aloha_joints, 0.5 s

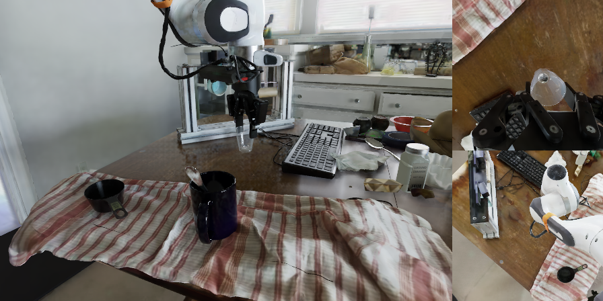R joints 0 48 3 -83 -3 132 2, 721 30 109, -1 0 -100, -3 100 0, 51. Camera 290 -533 337, 51 78 -37, 83 -56 -3
[0.007, 0.839, 0.044, -1.440, -0.044, 2.305, 0.028, 0.61]

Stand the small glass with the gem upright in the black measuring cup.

[0.006, 0.590, 0.052, -1.848, -0.035, 2.472, 0.044, 0.14]
